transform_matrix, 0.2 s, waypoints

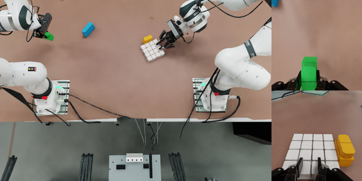R 300 -196 39, -35 75 -56, 91 42 0, 35. L 354 546 122, 0 0 -100, -96 28 0, 31. Camera -289 -20 1163, 24 -1 -97, -2 -100 0
right matrix: -0.240 0.906 -0.348 0.300 0.509 0.422 0.750 -0.196 0.827 0.003 -0.562 0.039; gripper: 0.035
left matrix: -0.280 -0.960 0.002 0.354 -0.960 0.280 -0.002 0.546 0.001 -0.003 -1.000 0.122; gripper: 0.031

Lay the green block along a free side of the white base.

right matrix: -0.233 0.909 -0.344 0.301 0.517 0.416 0.748 -0.197 0.824 -0.003 -0.567 0.035
left matrix: -0.179 -0.984 0.003 0.354 -0.984 0.179 0.008 0.448 -0.008 -0.001 -1.000 0.133; gripper: 0.000
